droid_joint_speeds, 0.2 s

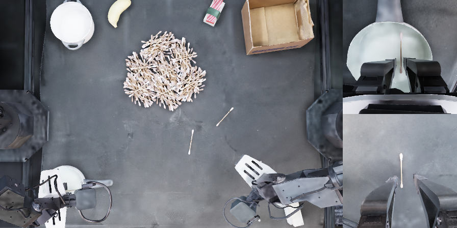R joints 27 -1 40 -2 49 -21, -131 -212 36, -1 3 -100, 65 76 2, 22. L joints -50 -5 50 0 44 -57, -186 320 17, 0 0 -100, -99 -12 0, 11. Camera -9 7 858, 5 1 -100, 0 -100 -1

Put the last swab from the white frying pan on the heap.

[-0.03, 0.09, 0.02, 0.02, -0.12, -0.04, 0.64, 0.01, -0.02, 0.01, -0.01, -0.01, 0.03, 1.00]
